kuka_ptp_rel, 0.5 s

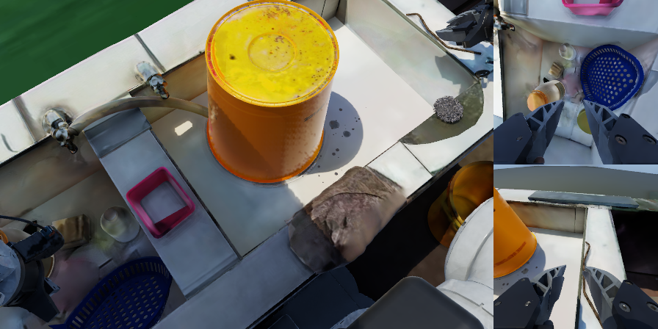R joints -125 -21 126 -55 43 15 54, 341 -683 59, 72 9 -69, 12 -99 0, 33. L joints -56 -43 68 -122 -61 44 -28, 369 239 109, 19 4 -98, -97 -17 -19, 31. Camera 118 30 725, 32 -23 -92, -60 -80 0

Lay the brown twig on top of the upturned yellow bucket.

R: PTP_REL {A1 10.46, A2 1.35, A3 -12.05, A4 6.13, A5 1.51, A6 -1.38, A7 -1.18}
R: GRIP(27.7)
L: GRIP(31.8)
